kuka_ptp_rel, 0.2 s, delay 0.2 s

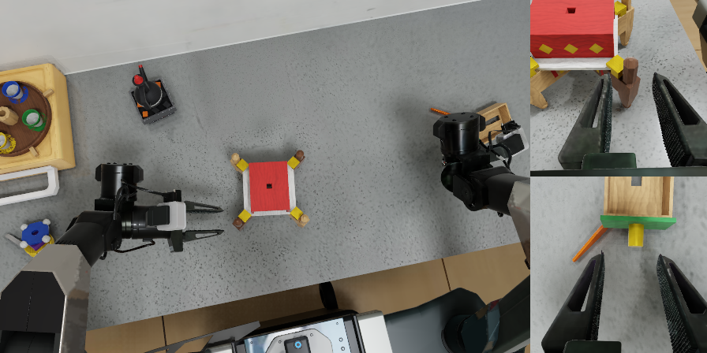R joints 0 106 -43 -12 -32 73, 362 -417 71, 45 -53 -72, -89 -25 -37, 38. L joints -14 116 -62 16 -67 75, 296 100 123, -14 -93 -35, -99 15 0, 30. Camera 199 27 902, 20 -4 -98, -20 -98 0

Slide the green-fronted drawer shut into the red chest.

R: PTP_REL {A1 0.05, A2 0.19, A3 0.08, A4 -0.15, A5 -0.08, A6 0.11}
R: GRIP(37.5)
L: GRIP(31.5)
